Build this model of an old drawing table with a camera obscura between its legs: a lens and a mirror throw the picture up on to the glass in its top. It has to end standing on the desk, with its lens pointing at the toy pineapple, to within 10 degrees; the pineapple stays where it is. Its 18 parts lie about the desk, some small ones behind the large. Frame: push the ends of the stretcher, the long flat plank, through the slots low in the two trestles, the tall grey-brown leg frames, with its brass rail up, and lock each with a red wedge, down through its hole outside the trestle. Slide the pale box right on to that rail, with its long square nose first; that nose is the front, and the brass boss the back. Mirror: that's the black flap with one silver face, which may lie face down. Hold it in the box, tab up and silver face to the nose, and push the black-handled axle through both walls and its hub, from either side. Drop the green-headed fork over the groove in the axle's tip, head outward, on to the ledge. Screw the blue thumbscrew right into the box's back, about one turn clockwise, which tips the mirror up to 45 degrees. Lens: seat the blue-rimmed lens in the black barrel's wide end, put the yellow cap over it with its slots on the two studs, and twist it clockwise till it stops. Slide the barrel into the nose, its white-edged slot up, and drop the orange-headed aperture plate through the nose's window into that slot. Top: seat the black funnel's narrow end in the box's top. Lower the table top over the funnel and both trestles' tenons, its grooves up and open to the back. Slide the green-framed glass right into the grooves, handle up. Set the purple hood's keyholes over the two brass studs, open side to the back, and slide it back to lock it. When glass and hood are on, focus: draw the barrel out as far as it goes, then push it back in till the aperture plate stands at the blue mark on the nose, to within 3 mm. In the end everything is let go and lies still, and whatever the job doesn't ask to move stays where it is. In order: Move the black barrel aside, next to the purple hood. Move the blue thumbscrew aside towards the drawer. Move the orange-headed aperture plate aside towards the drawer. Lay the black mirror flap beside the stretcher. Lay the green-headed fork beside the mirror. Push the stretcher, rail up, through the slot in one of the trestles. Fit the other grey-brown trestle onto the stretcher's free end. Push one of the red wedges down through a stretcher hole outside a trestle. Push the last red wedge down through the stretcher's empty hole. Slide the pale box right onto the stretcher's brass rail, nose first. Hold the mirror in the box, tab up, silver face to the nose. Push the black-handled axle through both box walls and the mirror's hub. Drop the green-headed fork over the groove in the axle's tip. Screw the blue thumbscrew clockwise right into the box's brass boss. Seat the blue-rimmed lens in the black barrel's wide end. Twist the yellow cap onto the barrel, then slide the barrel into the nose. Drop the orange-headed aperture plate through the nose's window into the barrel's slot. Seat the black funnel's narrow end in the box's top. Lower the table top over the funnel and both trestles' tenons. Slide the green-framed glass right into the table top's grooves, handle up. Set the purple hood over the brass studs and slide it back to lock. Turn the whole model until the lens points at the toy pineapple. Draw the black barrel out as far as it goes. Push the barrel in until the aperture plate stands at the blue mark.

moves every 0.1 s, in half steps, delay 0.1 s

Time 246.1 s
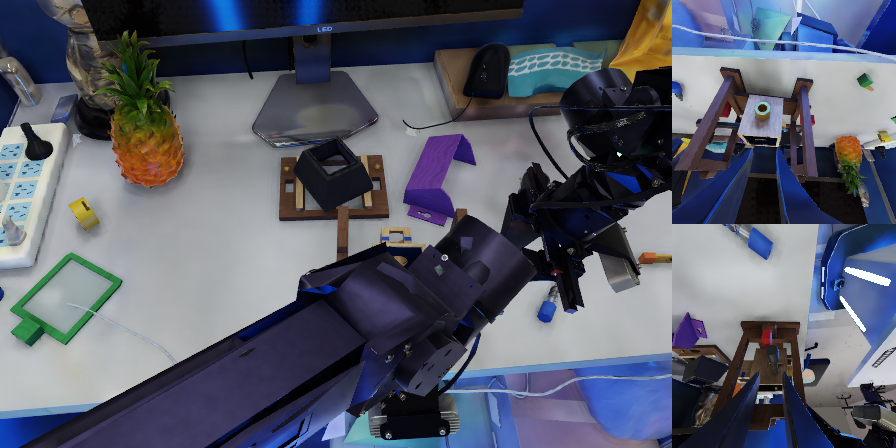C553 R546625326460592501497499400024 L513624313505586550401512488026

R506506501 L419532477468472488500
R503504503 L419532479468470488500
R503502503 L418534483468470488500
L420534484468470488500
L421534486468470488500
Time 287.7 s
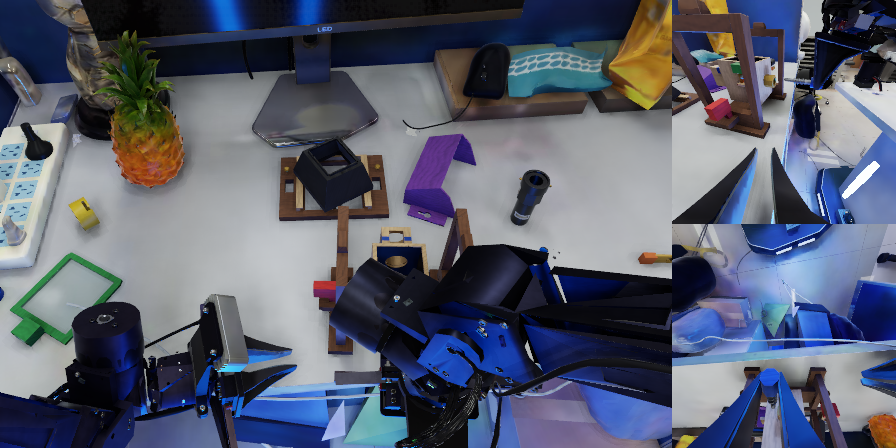C553 R523639298501598519400501505017 L491645309593523527528500404016

R483500510
R483500508502494500490
R488500505
R493500502
R497500503
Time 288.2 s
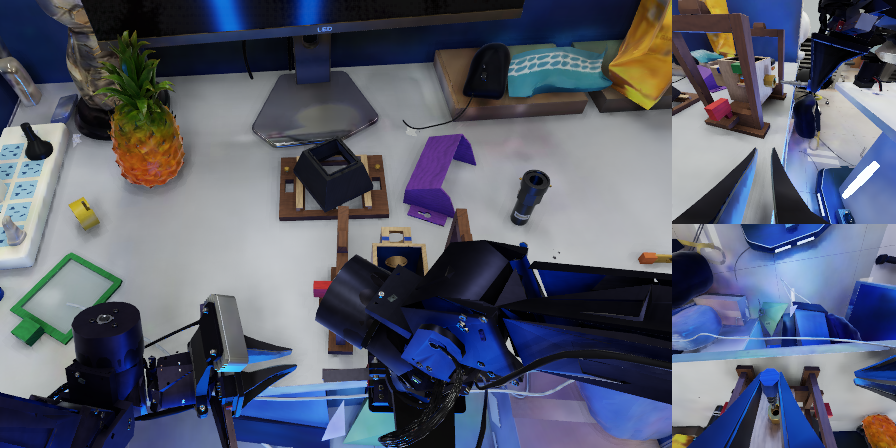C553 R521639299501598519400500502017 L491645309593523527528500404016

R497500503
R497500503
hold
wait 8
R500500508
R500500516500502500490
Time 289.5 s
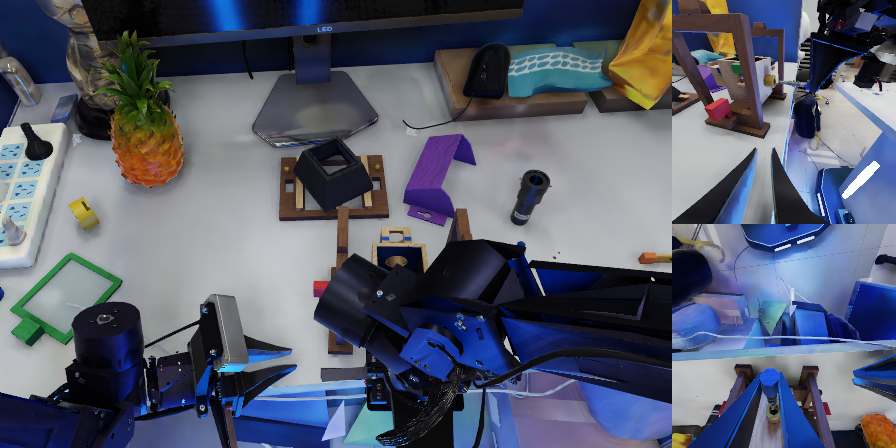C553 R521639300501598519400500501017 L491645309593523527528500404016

R501500513
R499500510
R499500512
R499502512
R499502512
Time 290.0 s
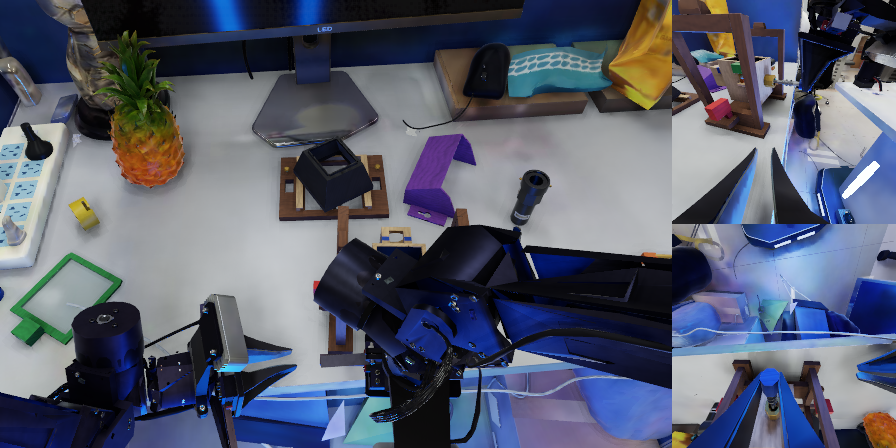C553 R521639304501598520400501503017 L491645309593523527528500404016

R499500512
R499500512
R499500506
hold
hold
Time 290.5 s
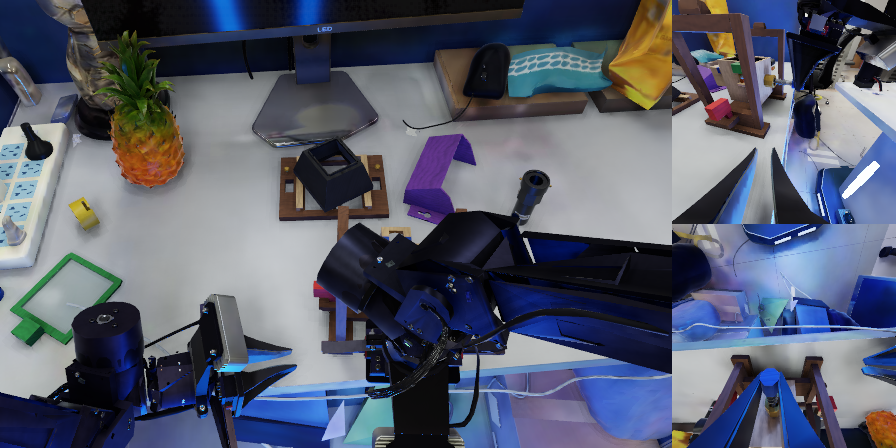C553 R521639306501598520400501503017 L491645309593523527528500404016

hold
hold
hold
hold
hold
hold
hold
hold
hold
R502502499500502500490
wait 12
R501500504
R500500506
R500500508
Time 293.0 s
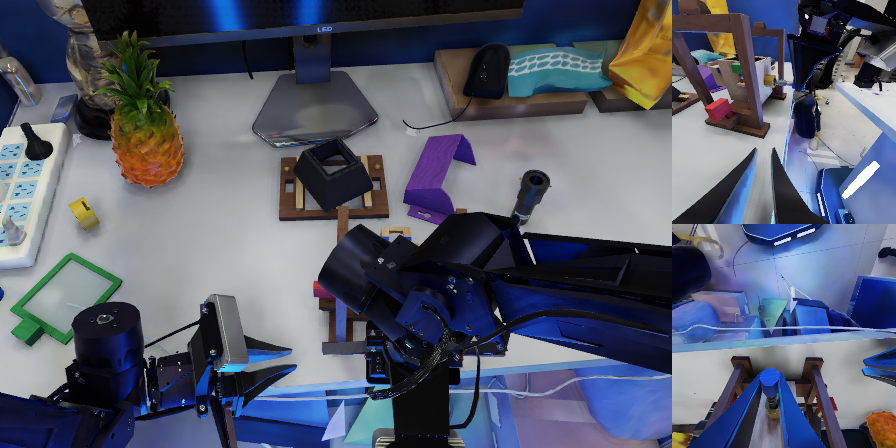C553 R521639306501598519400500503017 L491645309593523527528500404016

R499500512
R500500515
R500500515
R501500511
R499500510
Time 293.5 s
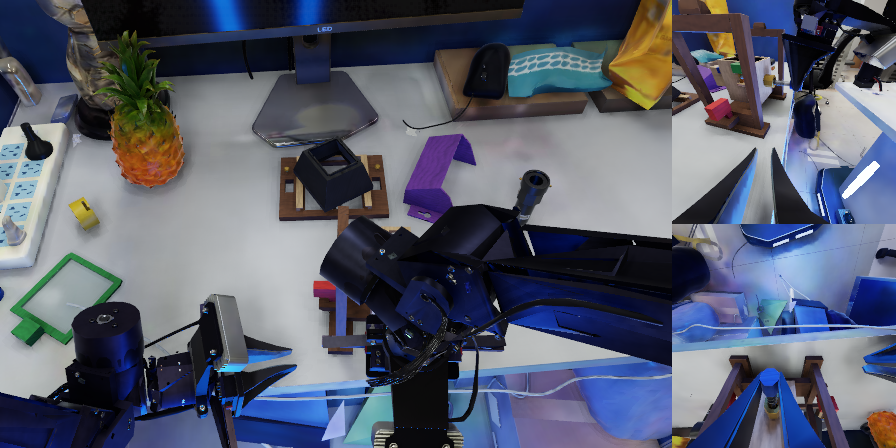C553 R521639307500598518400500503017 L491645309593523527528500404016

R499498510
R499498510
R499498510
R499498510
R501500511
R502500509
R500498508
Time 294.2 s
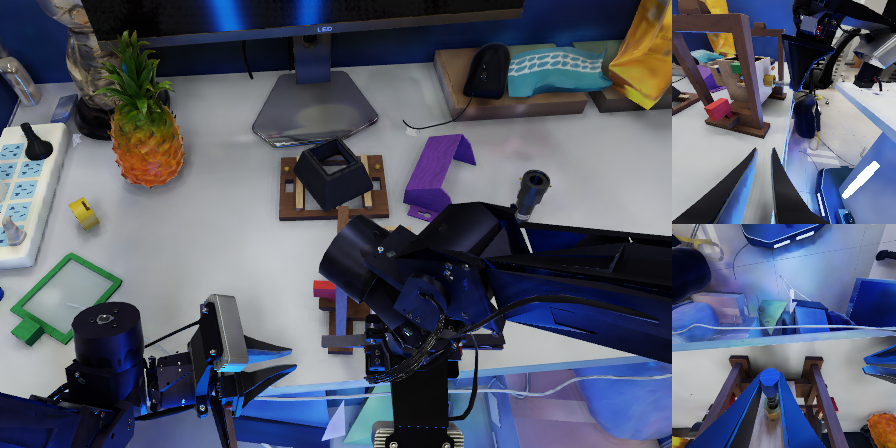C553 R521639307501598518400500503017 L491645309593523527528500404016

R500498508
R500500506
R501500504
hold
hold
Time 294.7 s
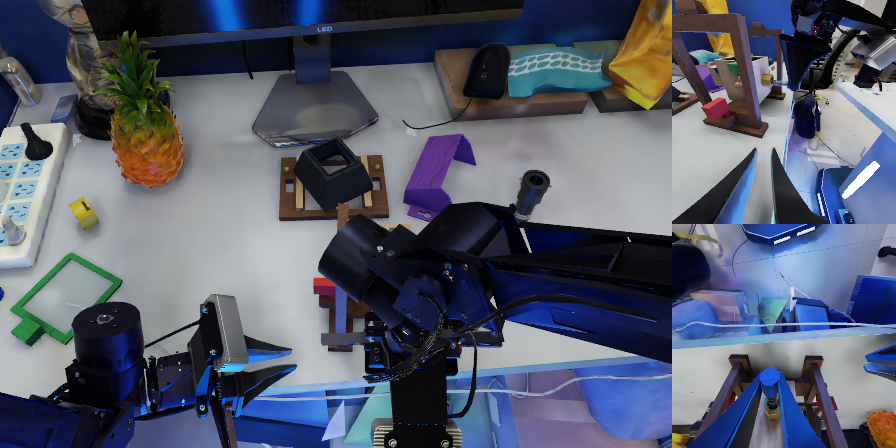C553 R521639308501598519400500503017 L491645309593523527528500404016

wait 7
R501498502
R500498506
R500498508
R499498506502500500490
hold
hold
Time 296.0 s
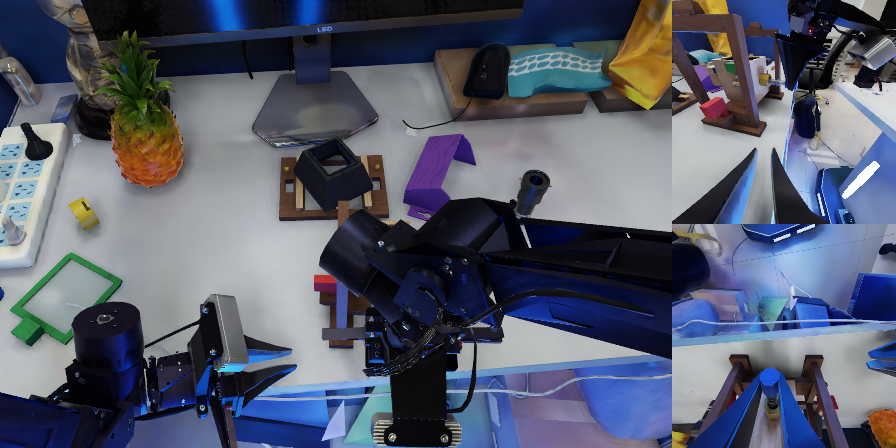C553 R521639310501598520400500504017 L491645309593523527528500404016

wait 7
R500500502
R499500504
R501500504500498500490
R500500506
R500500508
R500500508500498502490
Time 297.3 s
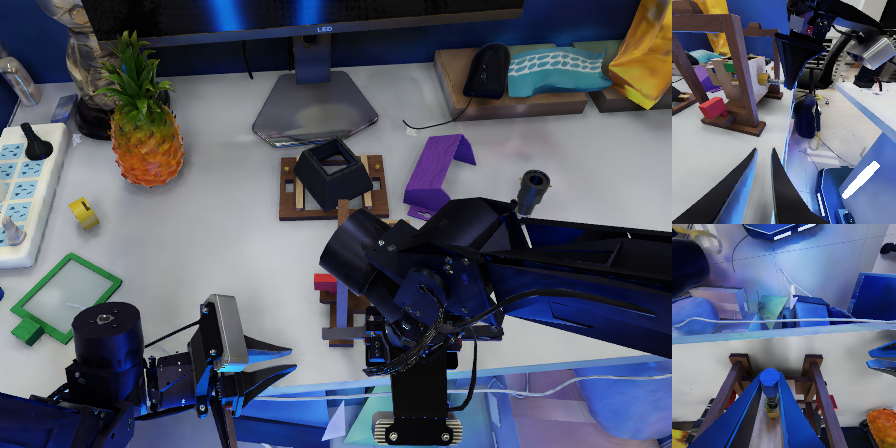C553 R521639310501598521400500502017 L491645309593523527528500404016

R500500506
hold
hold
hold
hold
hold
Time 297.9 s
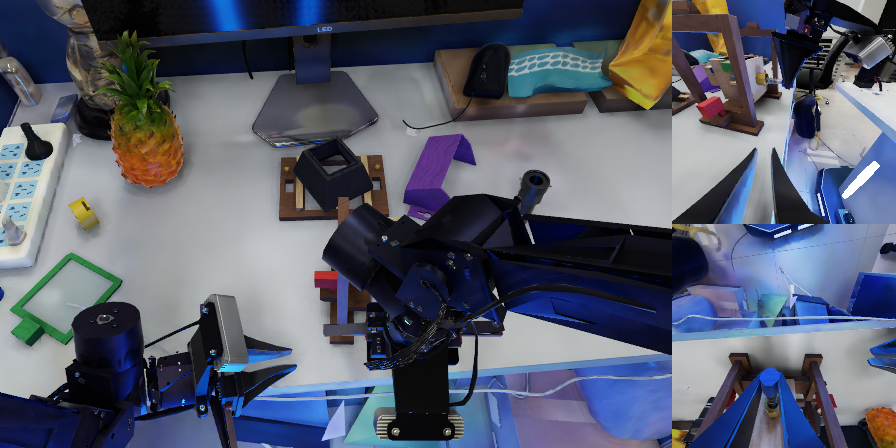C553 R521639311500598521400500502017 L491645309593523527528500404016

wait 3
R500500494
R499500489
R499500487
R500500484
R502502476
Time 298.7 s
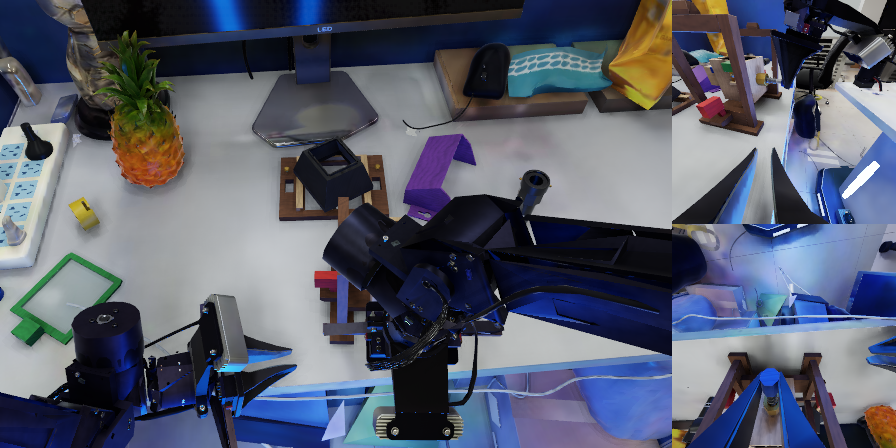C553 R521638311500597522400499502017 L491645309593523527528500404016

R502502478
R502504482
R502502484
R502502484
R502502484
R504502484
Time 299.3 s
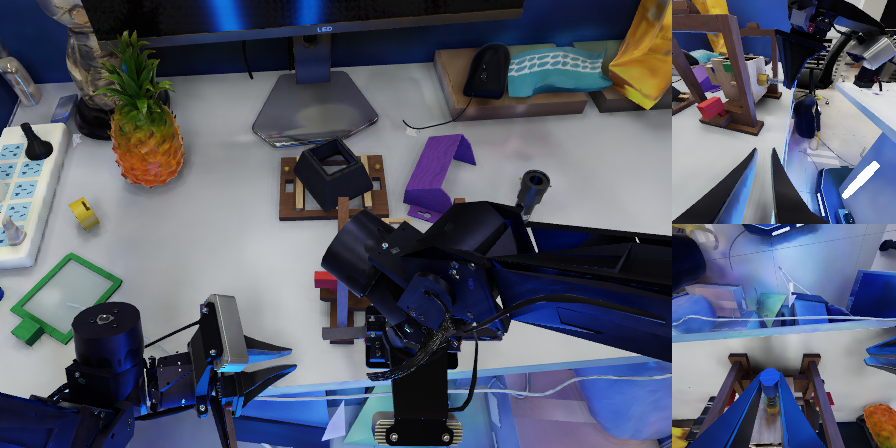C553 R521638310500597523400499502017 L491645309593523527528500404016

R503504486
R502504490
R500502492
R501502494
hold
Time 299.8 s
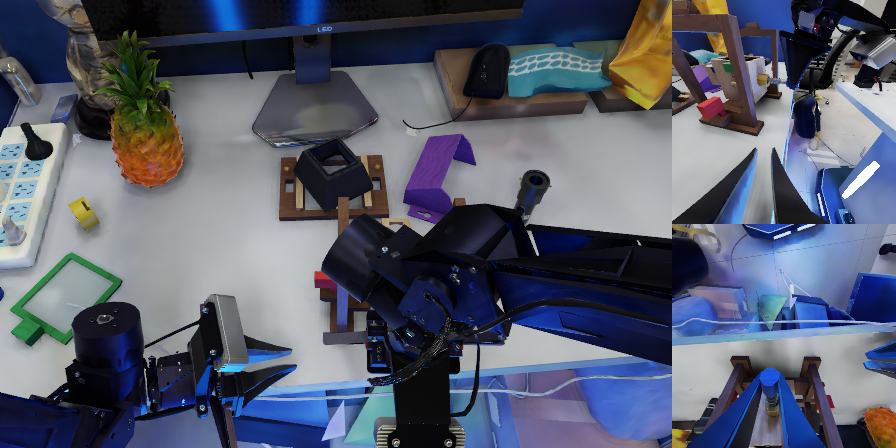C553 R521639308500598521400500502017 L491645309593523527528500404016

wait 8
R499500506
R497500512502502499490
R497500514
R499500510
R500500506
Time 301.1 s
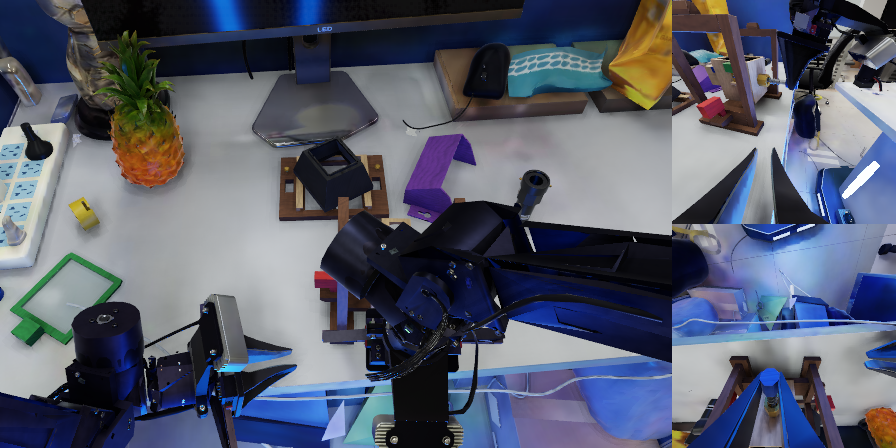C553 R521639309500598521400500503017 L491645309593523527528500404016

R501500504
R499500504
R499500504
R499500504
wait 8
R498500501
R496500501
R497500503
